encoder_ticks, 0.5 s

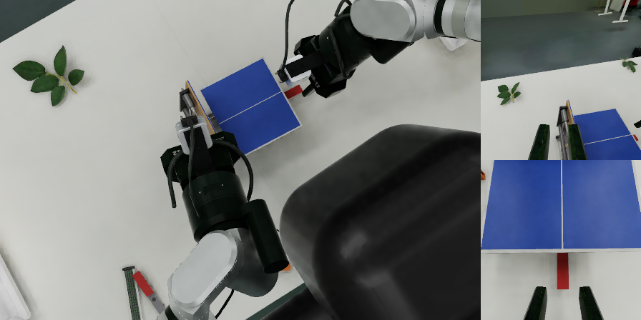R joints -54 -56 67 -69 68 -41 7, 357 -201 76, 5 52 -85, 99 -10 0, 30. L joints -30 34 -58 -126 -33 68 24, 356 35 257, 87 -24 -43, -27 -96 -1, 17. Camera 156 80 1167, 13 -9 -99, -56 -83 0
1431,1406,2809,1259,2826,1585,2130,30,1703,2433,1394,616,1669,2827,2326,17

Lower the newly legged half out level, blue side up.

1431,1406,2809,1259,2826,1585,2130,30,1762,2241,1319,672,1656,3100,2399,17
